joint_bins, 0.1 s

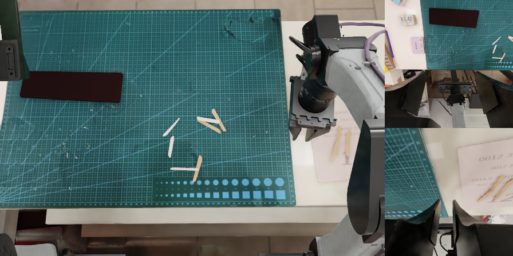R joints 1 101 64 -54 -1 9, 266 -218 37, -1 1 -100, -14 -99 -1, 21. L joints 12 86 111 -88 6 9, 273 275 306, 45 -1 -89, 1 -100 2, 87. Camera -6 -10 850, 33 1 -94, -1 -100 -1

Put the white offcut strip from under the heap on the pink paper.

133 129 129 128 128 133 62 128 128 128 128 128 128 255
